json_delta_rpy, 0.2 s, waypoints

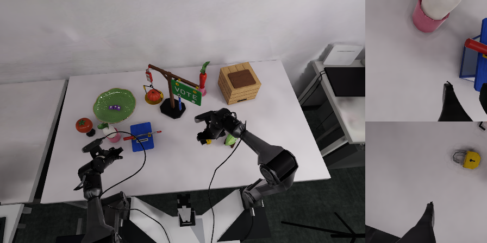R 245 -130 146, 6 12 -99, 34 -94 -9, 70. L 210 312 149, 58 -4 -81, 35 -89 30, 32. Camera -148 1 1034, 49 -1 -87, -7 -100 -3

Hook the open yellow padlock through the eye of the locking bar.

{"right": {"position": {"x": 23.1, "y": -7.4, "z": -39.4}, "rotation": {"roll": -4.2, "pitch": 2.2, "yaw": -7.4}, "grip": 0.70}, "left": {"position": {"x": 2.9, "y": 11.9, "z": 18.7}, "rotation": {"roll": 8.5, "pitch": -3.8, "yaw": -2.8}, "grip": 0.33}}
